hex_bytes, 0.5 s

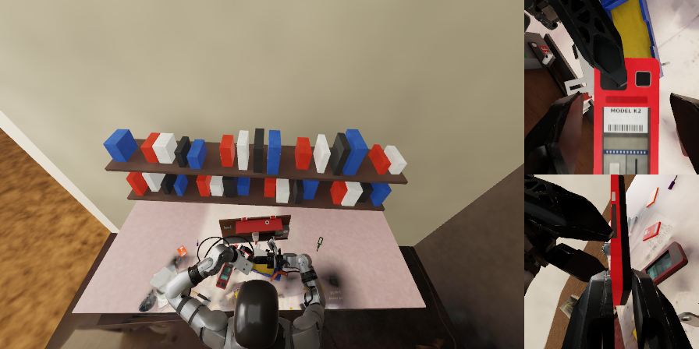R -13 894 339, -100 9 4, 10 86 50, 13. L -39 881 337, 52 83 20, -50 49 -72, 62. Camera 1021, 2 72 70, 100 -3 0

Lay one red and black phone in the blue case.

800800800800800800FFF8017FC80F7F3802803449
